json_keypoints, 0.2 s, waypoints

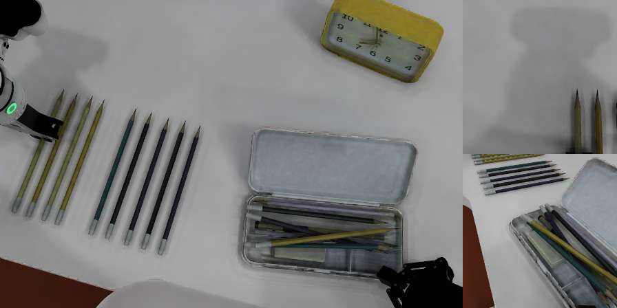R 249 -151 25, 29 69 -67, 92 -39 0, 0. L 325 326 13, 14 0 -99, -2 -100 0, 9. Camera 109 9 752, 32 8 -94, 25 -97 0
{"right": {"points": [214.1, -233.2, 105.1, 239.5, -146.7, 25.2, 257.9, -154.5, 25.2]}, "left": {"points": [307.9, 326.4, 132.1, 324.4, 311.5, 13.3, 324.9, 340.4, 13.2]}}

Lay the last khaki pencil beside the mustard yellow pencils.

{"right": {"points": [214.2, -233.2, 105.3, 239.6, -147.0, 25.2, 258.1, -154.7, 25.2]}, "left": {"points": [306.9, 325.6, 132.5, 323.1, 304.9, 13.7, 323.9, 345.7, 13.7]}}
